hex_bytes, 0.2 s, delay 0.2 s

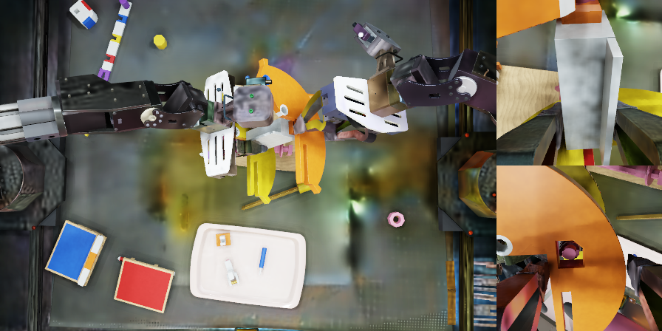R 92 609 77, -63 76 -16, 77 62 -11, 55. L 14 668 75, 68 72 -12, 2 -18 -98, 27. Camera 846, -1 100 4, 100 1 0

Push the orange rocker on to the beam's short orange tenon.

7FD7FA821800800800C30800800800800800800FFF
